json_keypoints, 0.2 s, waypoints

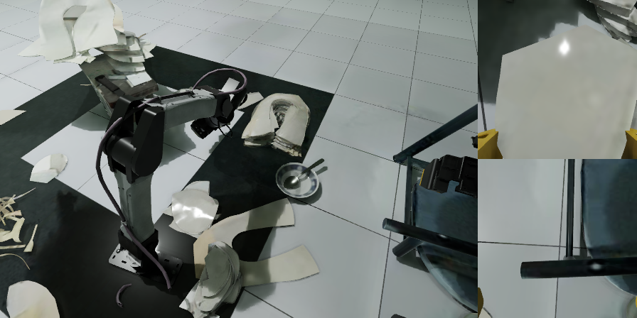R 259 -330 298, 46 -5 -89, -10 -99 0, 93. L 452 308 140, 45 57 -68, 88 -41 24, 68. Camera -116 -7 701, 61 21 -77, 32 -95 -1
{"right": {"points": [204.6, -324.3, 405.0, 265.1, -273.8, 298.3, 253.8, -386.4, 298.6]}, "left": {"points": [398.2, 238.9, 221.9, 491.4, 289.7, 150.5, 413.6, 326.0, 129.5]}}

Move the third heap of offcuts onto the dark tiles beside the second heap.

{"right": {"points": [204.6, -324.3, 405.0, 265.0, -273.8, 298.3, 253.7, -386.4, 298.6]}, "left": {"points": [353.2, 223.5, 216.9, 451.4, 243.3, 138.9, 393.6, 301.8, 125.5]}}
